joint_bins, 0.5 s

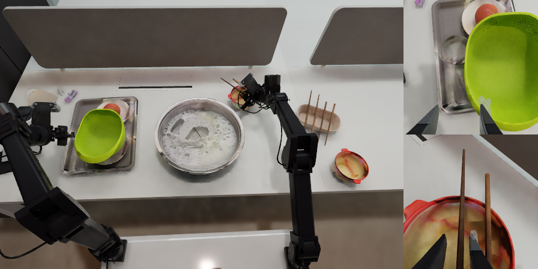R joints 6 150 135 -23 -26 -35, 664 -156 77, 62 51 -59, 73 -65 21, 26. L joints 42 88 88 -62 23 37, 316 499 227, 57 0 -82, 1 -100 0, 43. Camera -97 24 915, 54 1 -84, 4 -100 2

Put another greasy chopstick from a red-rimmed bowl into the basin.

128 128 129 127 128 128 76 128 128 128 128 128 128 127
